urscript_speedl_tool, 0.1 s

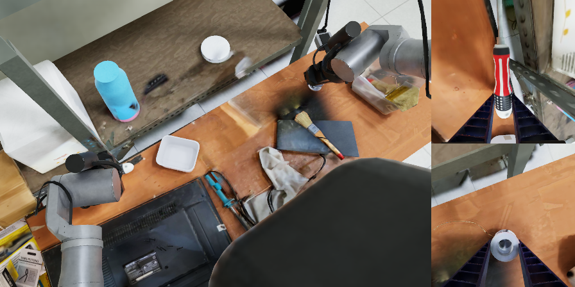R 304 897 524, -9 93 36, 97 0 22, 43. L -271 896 241, -12 92 36, -29 -38 88, 27. Camera 922, 0 94 34, 100 0 0

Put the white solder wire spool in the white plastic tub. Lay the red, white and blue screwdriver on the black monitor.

speedl(in_tool([0.001, -0.002, -0.003, 0.02, 0.00, -0.04]), a=5) # right
rq_move(186) # right
speedl(in_tool([0.000, 0.000, 0.000, 0.00, 0.00, 0.00]), a=5) # left
rq_move(223) # left
